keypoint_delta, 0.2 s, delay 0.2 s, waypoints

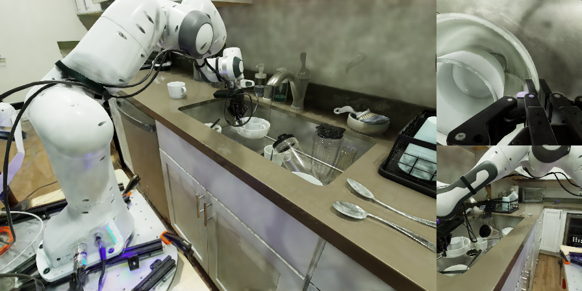R 109 435 987, 14 98 -13, -74 19 64, 10. Camera 345, 0 50 87, 100 0 0

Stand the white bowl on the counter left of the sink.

R475417491493501506507498495
